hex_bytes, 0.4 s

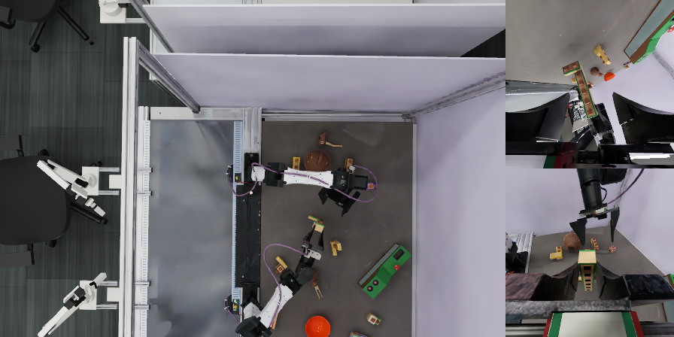R 227 1761 -216, 37 3 93, 93 -8 -37, 31. L 297 1789 -123, 11 86 -51, 77 -39 -50, 88. Camera 2009, -3 100 2, 100 3 0

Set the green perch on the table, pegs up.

65A7F79BA8627DB7B7FFF8DF74B8E582969963C000
